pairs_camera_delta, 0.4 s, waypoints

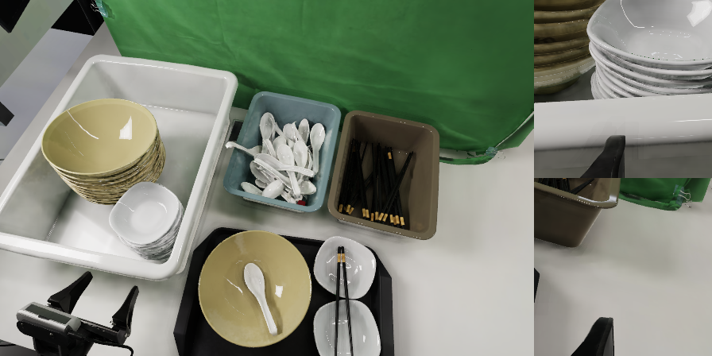R 312 320 510, 32 -69 65, 92 5 -39, 100. L -277 191 599, 26 -67 70, 96 25 -11, 86. Camera 774, -1 -48 -88

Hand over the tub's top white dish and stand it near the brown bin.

L: position x=+10 y=-45 z=-21 rotation rx=-28.6 ry=+4.3 rz=-8.9 grip=-61
